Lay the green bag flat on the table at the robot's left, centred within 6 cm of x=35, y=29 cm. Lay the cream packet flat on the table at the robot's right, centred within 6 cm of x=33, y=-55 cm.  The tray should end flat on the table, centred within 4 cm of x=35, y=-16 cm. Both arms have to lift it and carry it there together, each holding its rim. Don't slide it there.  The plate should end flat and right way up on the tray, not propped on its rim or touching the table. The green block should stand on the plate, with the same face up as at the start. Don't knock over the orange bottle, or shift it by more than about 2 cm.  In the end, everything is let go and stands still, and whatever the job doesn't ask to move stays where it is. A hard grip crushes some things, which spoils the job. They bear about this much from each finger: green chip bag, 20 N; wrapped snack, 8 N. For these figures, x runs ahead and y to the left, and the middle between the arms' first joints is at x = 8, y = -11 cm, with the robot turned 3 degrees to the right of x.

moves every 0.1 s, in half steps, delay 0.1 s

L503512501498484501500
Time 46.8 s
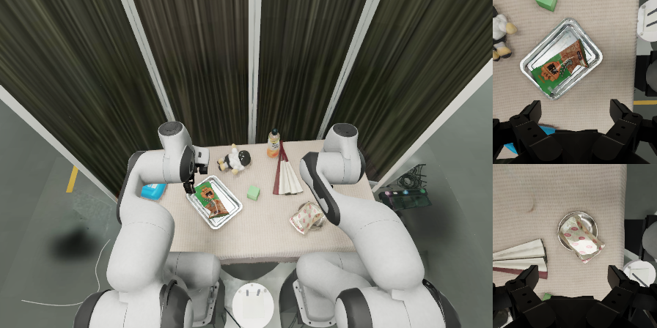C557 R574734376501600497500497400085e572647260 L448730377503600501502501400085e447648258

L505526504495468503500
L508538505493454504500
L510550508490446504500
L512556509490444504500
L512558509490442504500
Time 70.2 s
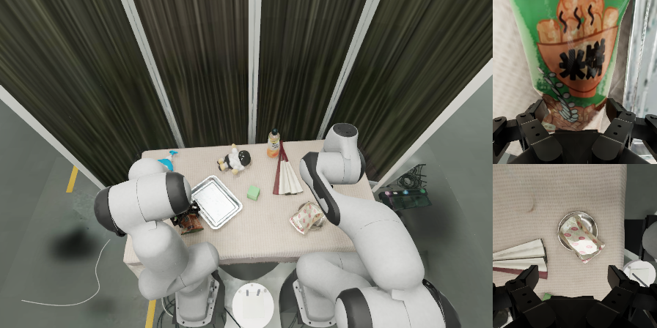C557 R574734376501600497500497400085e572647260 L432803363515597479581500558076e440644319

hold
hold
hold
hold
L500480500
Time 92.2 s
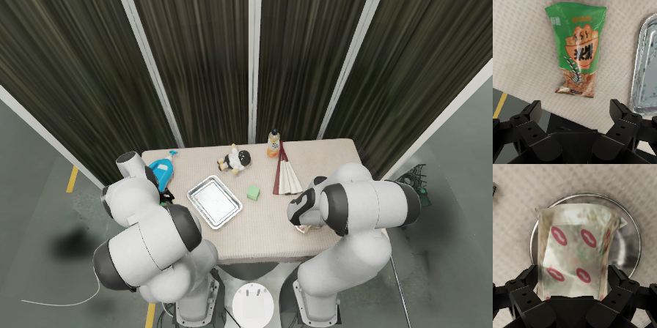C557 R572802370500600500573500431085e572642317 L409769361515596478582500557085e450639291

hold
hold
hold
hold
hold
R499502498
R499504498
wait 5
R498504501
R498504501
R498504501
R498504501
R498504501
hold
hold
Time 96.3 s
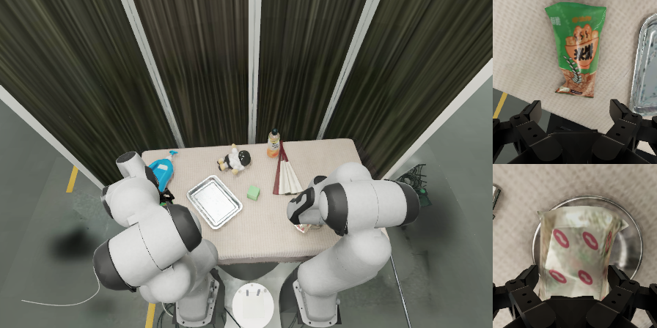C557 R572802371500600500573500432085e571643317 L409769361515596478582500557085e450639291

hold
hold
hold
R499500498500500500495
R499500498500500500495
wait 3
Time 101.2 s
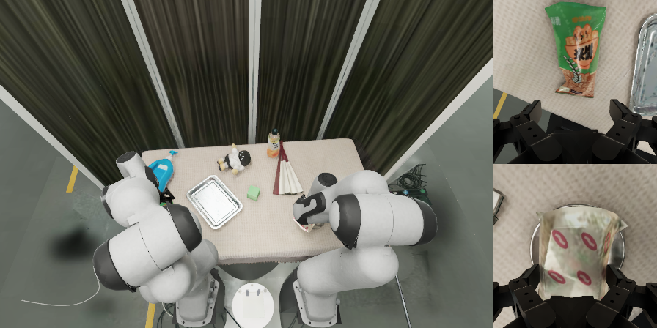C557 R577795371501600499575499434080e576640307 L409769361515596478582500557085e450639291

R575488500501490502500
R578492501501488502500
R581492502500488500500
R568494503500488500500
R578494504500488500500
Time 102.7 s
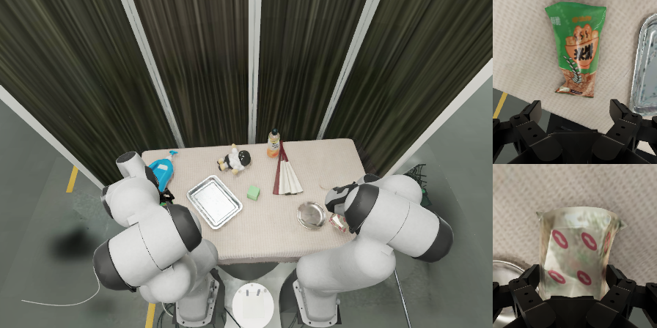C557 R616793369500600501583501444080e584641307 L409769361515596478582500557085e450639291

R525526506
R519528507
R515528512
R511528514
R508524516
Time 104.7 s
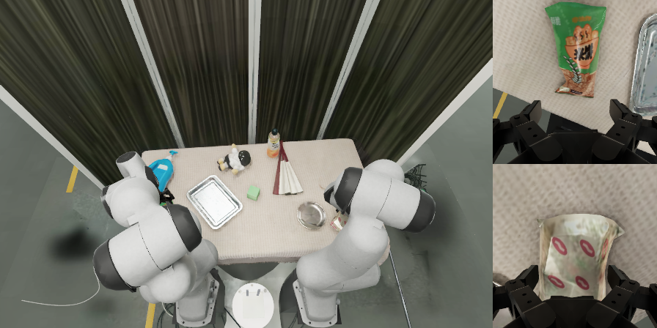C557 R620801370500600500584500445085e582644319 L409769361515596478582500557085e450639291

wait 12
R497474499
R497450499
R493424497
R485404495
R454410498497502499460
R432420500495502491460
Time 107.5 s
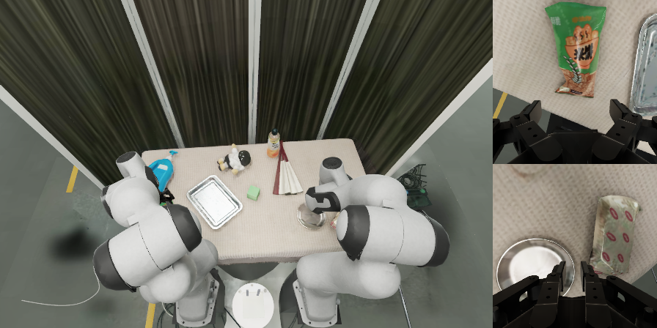C557 R591784374522597488584475451019e577640300 L409769361515596478582500557085e450639291

R440514521483498468500
R431514521481498465500
R445514522484498470500
R439516523484498470500
R438516524483500468500
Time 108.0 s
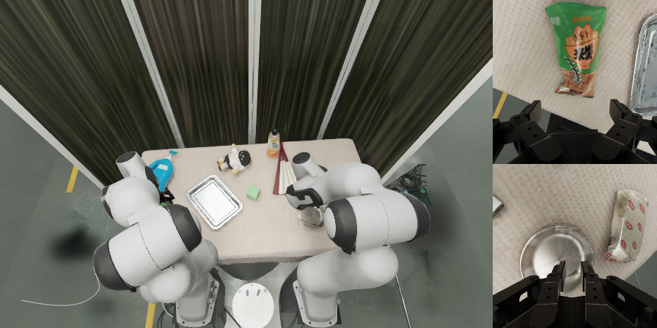C557 R577785377536592481581460456019e571641309 L409769361515596478582500557085e450639291

R427516526481500465500
R439516523484500470500
R437526520485502472500
R444532516486504473500
R448534515487504475500
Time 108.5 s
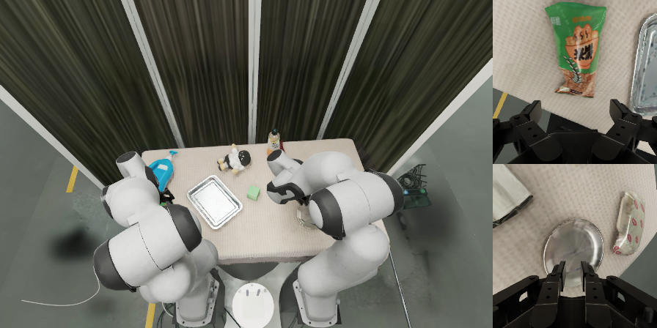C557 R565786380549583476575445463019e564644321 L409769361515596478582500557085e450639291

R453532515488504477500
R465526512490504480500
R481528507493504485500
R495530503495506489500
R503528501496506490500
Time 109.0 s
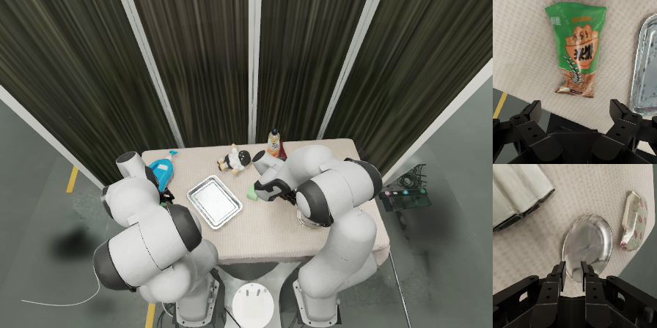C557 R558791381555579472571438466019e558649330 L409769361515596478582500557085e450639291

R506526499498506492500
R506526499500504493500
R506526501500504493500
R506528501501504494500
R505524504501504494500
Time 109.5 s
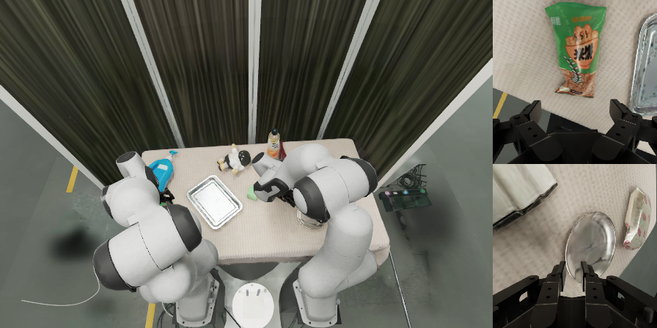C557 R559794380556577470570437467019e557650332 L409769361515596478582500557085e450639291

R504520507503504493500
R505516509504502495500
R504514510504502495500
R505512509504502495500
R505512509504502495500
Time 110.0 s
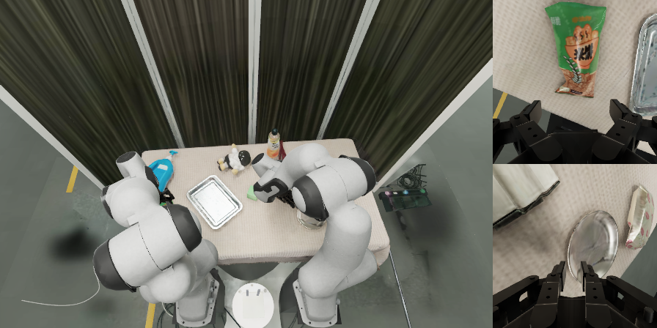C557 R559795380556577470570437466019e557651334 L409769361515596478582500557085e450639291

R505510509
R507508507
R506504506
R502502503
hold
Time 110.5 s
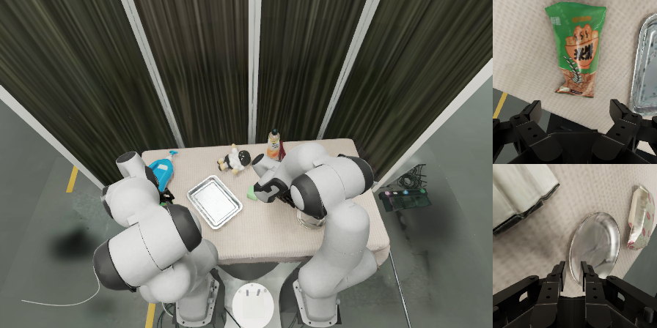C557 R559797381557577470568436465019e556652335 L409769361515596478582500557085e450639291

hold
hold
hold
R502496499
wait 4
R503508501
R506518501
R509526499
R512536497
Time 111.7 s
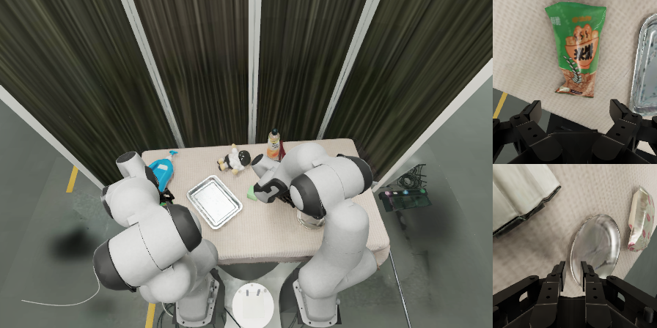C557 R560797382557577471568436465019e556653336 L409769361515596478582500557085e450639291

R518534491
R522528486
R524520485
R523514484
R516510488
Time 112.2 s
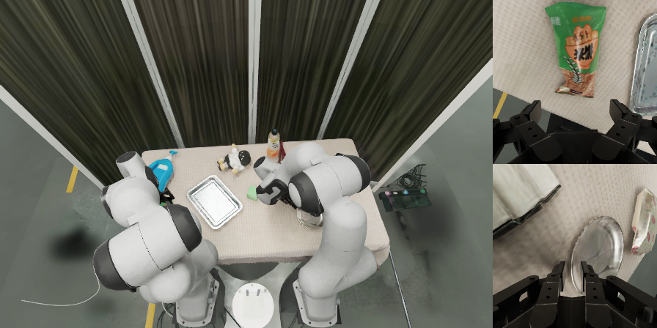C557 R562801381558576471568435465019e556654337 L409769361515596478582500557085e450639291

R511508491
R507506493
R506504494
R505504492498502501480
R503504493498502501480
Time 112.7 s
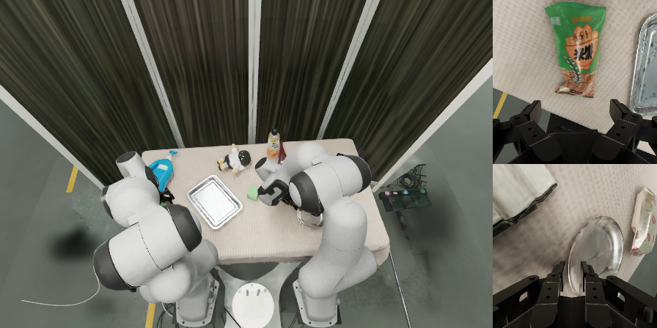C557 R564801380558576471568435465015e556654338 L409769361515596478582500557085e450639291

R501502494500500500485
R498502497500500500494
R496502498
R496502498
hold
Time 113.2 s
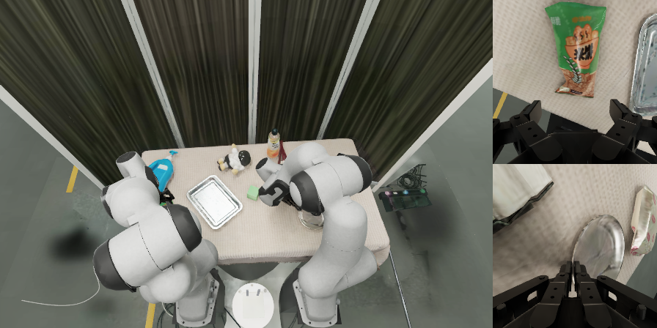C557 R565801380558576470568435465003e556654338 L409769361515596478582500557085e450639291

hold
hold
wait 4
R500480500
R500458500498500497496
R500436500
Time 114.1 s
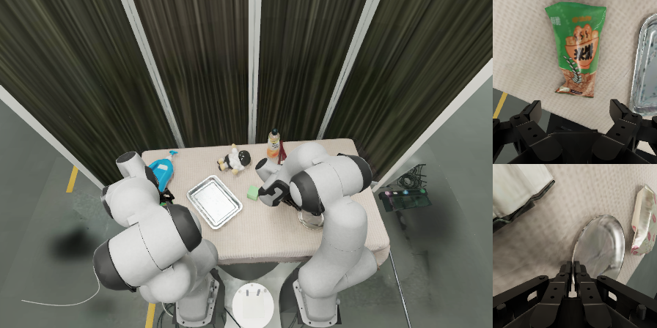C557 R564801379558576471568435465003e557653337 L409769361515596478582500557085e450639291

R502418499496500493496
R503426498494502494496
R503444493493502497496
R502464492493502500496
R503476489493502500496
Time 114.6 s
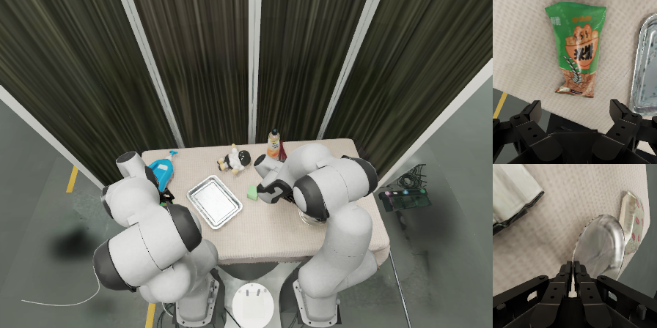C557 R564793381559576472567435464003e558651333 L409769361515596478582500557085e450639291

R503482486492502498496
R503482486492502498496
R502482492493500500496
R499486498
R498490501
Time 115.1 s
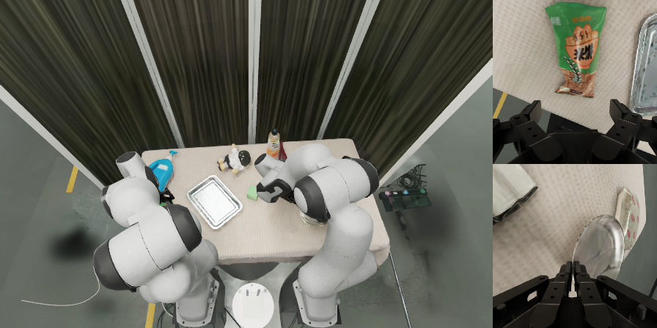C557 R564792379559574469566433466003e558650332 L409769361515596478582500557085e450639291

R498494504
hold
hold
hold
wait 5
R501504502
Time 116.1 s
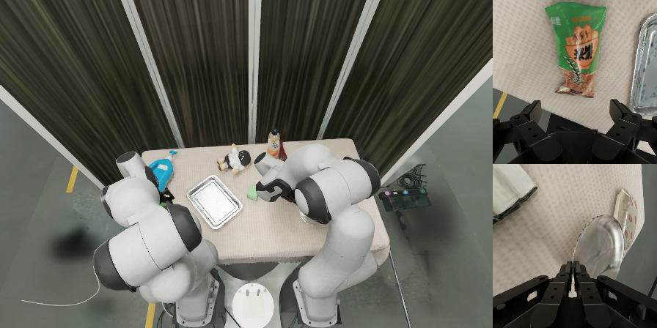C557 R564790379559574469566433467003e558650331 L409769361515596478582500557085e450639291

R503504501
R477492505502510499496
R454478509502516499496
R431466517502524499496
R415462522504528500496
R411464524504528500496
R409470523503528498497
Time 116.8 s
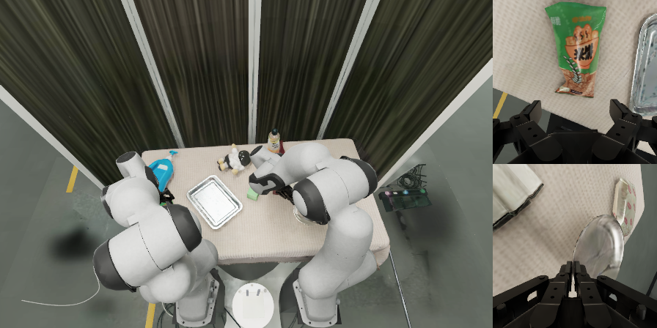C557 R553785381554575462562434458003e556650332 L409769361515596478582500557085e450639291

R409476523503530498497
R409480523503530498497
R407486524503530498497
R405488525503532498497
R405490525501532497497
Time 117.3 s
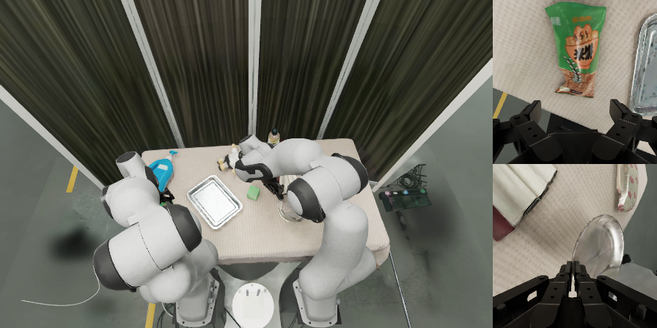C557 R536779385546576454555435447003e552653335 L409769361515596478582500557085e450639291

R404496527501532497497
R403500529501532497497
R405502528503530498497
R403504529503532498497
R402504528503532498497
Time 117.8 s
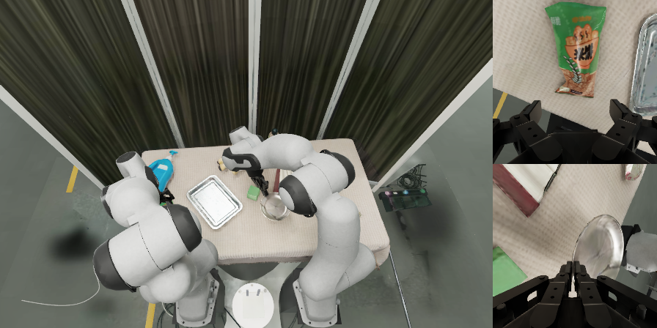C557 R519778388537577447545436438003e548659341 L409769361515596478582500557085e450639291

R403504529501532497497
R403504529501532497497
R401504530501532497497
R402504532502532499497
R402504532502532499497
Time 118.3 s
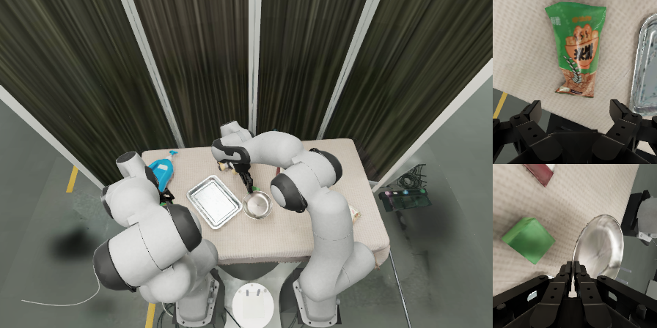C557 R501779392526577442533436430003e542666346 L409769361515596478582500557085e450639291

R402506532503532498497
R404506531501532497497
R402512532501532497497
R402518532502534499497
R405522533502534499497
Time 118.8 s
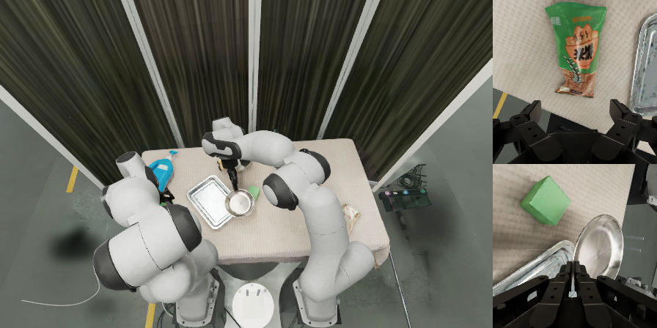C557 R483780396515578439520437425003e537674351 L409769361515596478582500557085e450639291

R408526531502532499497
R417528530502530499497
R426526529502526499497
R438522529502522499497
R450518526503520501497
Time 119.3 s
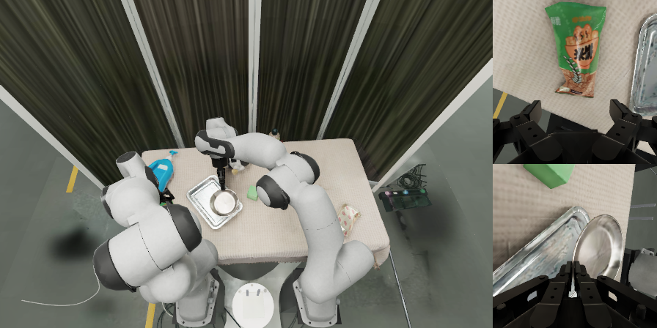C557 R469785398507578437508437423003e533683355 L409769361515596478582500557085e450639291

R464518522503516501497
R475518520503512501497
R478518518503510501497
R480518517503510501497
R480518517503510501497
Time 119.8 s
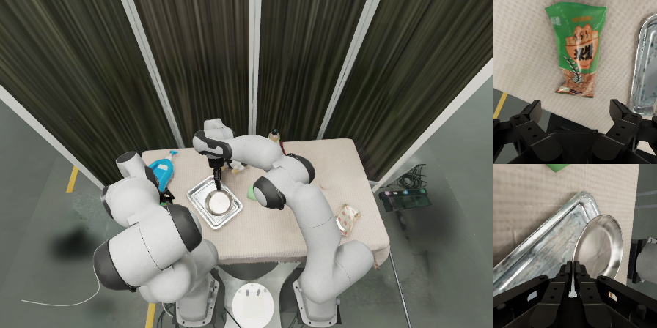C557 R465788400505578437504437423003e531688356 L409769361515596478582500557085e450639291

R482518516504510502497
R482516516504510502497
R483512515504510502497
R486506516504508502497
R488502515504508502497
